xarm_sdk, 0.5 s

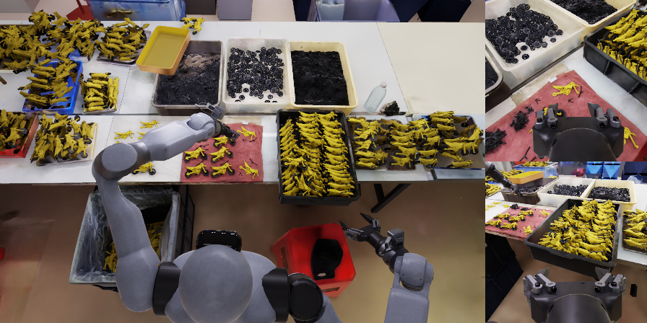R 300 -451 206, 74 32 -59, 39 -92 -1, 90. L 702 17 164, 49 -38 -78, -61 -79 0, 60. Camera -85 -47 1274, 49 1 -87, 5 -100 1
right.set_servo_cartesian([299.7, -450.7, 206.0, -178.9, -53.7, 21.9])
right.set_gripper_position(850)
left.set_servo_cartesian([701.8, 17.1, 164.4, 179.9, -38.3, -37.5])
left.set_gripper_position(564)

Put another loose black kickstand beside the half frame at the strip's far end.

left.set_servo_cartesian([700.2, 19.1, 162.1, 180.1, -37.9, -37.6])
left.set_gripper_position(570)
